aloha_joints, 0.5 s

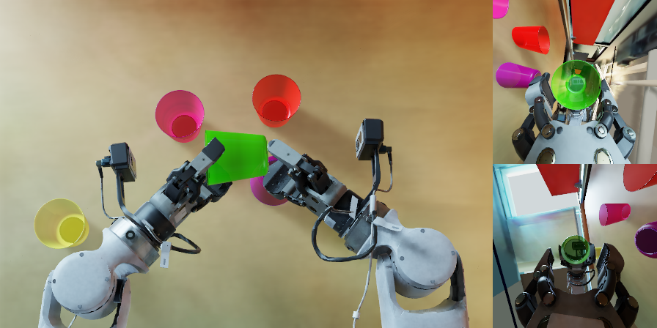R joints -91 -89 89 -105 0 13 47, 439 -52 200, 66 74 -11, -15 -1 -99, 85. L joints 92 -90 -80 -102 -1 8 -36, 442 23 200, 70 -71 -11, 15 0 99, 82. Camera 226 -5 1174, 21 -1 -98, -5 -100 0
[1.605, -1.579, -1.405, -1.773, -0.009, 0.139, -0.635, 0.68, -1.589, -1.545, 1.554, -1.828, 0.003, 0.235, 0.817, 0.70]

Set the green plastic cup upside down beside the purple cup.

[1.603, -1.577, -1.409, -1.774, -0.013, 0.141, -0.637, 0.34, -1.574, -1.578, 1.510, -1.810, -0.026, 0.235, 0.784, 0.69]
